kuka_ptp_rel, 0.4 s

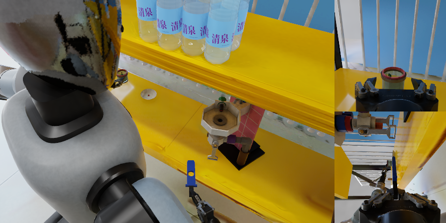R joints -48 31 -36 89 103 -25 -49, 275 -61 65, 18 98 -7, 1 -7 -100, 10. L joints 94 -31 -29 -83 -71 -28 -21, 398 692 61, 82 51 -26, 53 -85 1, 78. Camera -61 -361 924, 42 56 -71, 80 -60 0

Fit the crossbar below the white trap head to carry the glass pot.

R: PTP_REL {A1 -0.78, A2 0.53, A3 1.88, A4 -4.91, A5 4.54, A6 0.05, A7 -5.34}
R: GRIP(0.0)
L: PTP_REL {A1 -0.06, A2 -1.48, A3 -1.49, A4 0.02, A5 1.53, A6 1.35, A7 0.55}
L: GRIP(78.5)
